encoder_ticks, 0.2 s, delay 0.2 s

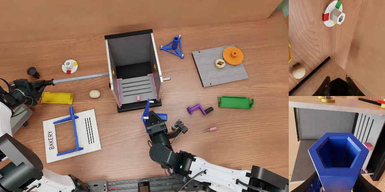R joints 62 68 16 29 48 103, 249 -50 166, 95 20 -25, -22 -13 -97, 29. L joints 33 106 76 -30 48 -61, 426 378 160, 68 -46 -58, 67 6 74, 18. Camera 54 -9 947, 34 -2 -94, -9 -100 -1
2754,2820,2234,2375,2598,3222,29,2428,3258,2914,1701,2600,1353,18

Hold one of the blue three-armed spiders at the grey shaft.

2739,3008,2247,2662,2439,3196,0,2428,3258,2914,1701,2600,1353,0
